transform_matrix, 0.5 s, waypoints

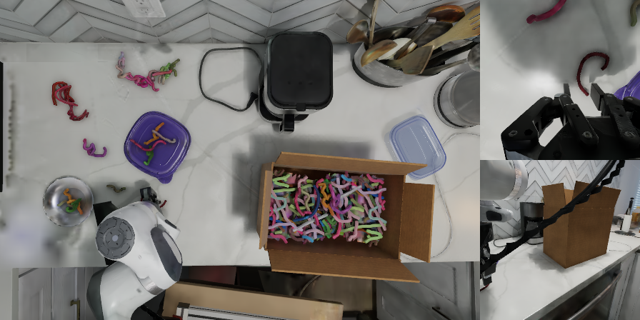R 406 335 41, 0 0 -100, 94 35 0, 35. Camera 542 154 967, 3 -2 -100, 15 -99 3
matrix: -0.347 0.938 0.003 0.406 0.938 0.347 0.004 0.335 0.002 0.005 -1.000 0.041; gripper: 0.035

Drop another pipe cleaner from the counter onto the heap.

matrix: -0.327 0.945 0.001 0.406 0.945 0.327 0.004 0.345 0.004 0.003 -1.000 0.012; gripper: 0.034
